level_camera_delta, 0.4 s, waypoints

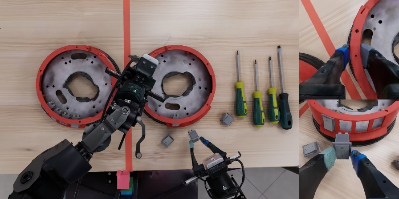R 156 736 -116, -38 52 76, 90 0 44, 24. L 9 742 85, 23 76 60, 88 9 -46, 13. Camera 808, 4 100 0, 100 -4 0

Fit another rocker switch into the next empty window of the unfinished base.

R494503512504505505476 L500505495496500502487
